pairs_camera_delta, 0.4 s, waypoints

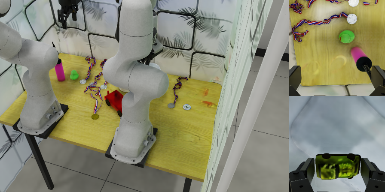R -6 -151 1540, -9 69 72, -64 51 -57, 56. L -367 -358 1415, -4 74 67, -33 63 -71, 85. Camera 1025, 1 -73 -68

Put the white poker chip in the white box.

R: position x=+8 y=-16 z=-39 rotation rx=+0.5 ry=-0.1 rz=-0.6 grip=+10 | L: position x=+0 y=+0 z=+0
